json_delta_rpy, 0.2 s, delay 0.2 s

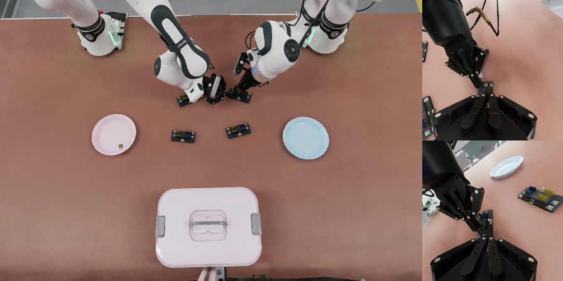R 284 76 22, -5 76 -65, 86 -30 -42, 0. L 260 112 39, -16 -44 -89, -94 33 1, 3. Camera 869 28 1034, -35 -3 -94, -1 100 -2

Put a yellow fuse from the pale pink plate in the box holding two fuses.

{"right": {"grip": 0.01}, "left": {"position": {"x": -0.9, "y": -1.1, "z": 2.8}, "rotation": {"roll": 0.0, "pitch": 0.0, "yaw": 0.5}, "grip": 0.28}}
